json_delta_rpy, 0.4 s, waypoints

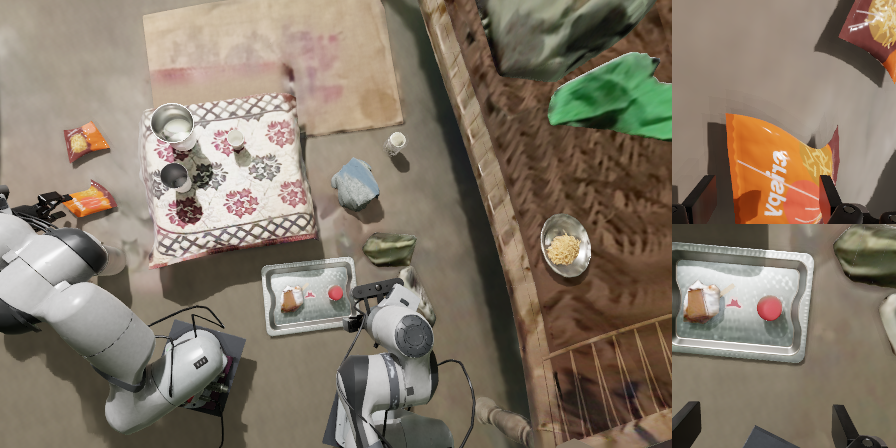R 259 -138 381, 0 0 -100, 46 -89 0, 88. L 312 823 60, 54 -25 -80, 74 -31 60, 70. Camera 289 115 1386, 17 -10 -98, 28 -95 15

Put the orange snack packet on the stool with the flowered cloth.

{"right": {"position": {"x": 0.1, "y": -0.1, "z": 0.1}}, "left": {"position": {"x": 11.6, "y": -11.3, "z": -38.5}, "rotation": {"roll": 1.3, "pitch": 0.6, "yaw": 0.5}, "grip": 0.79}}
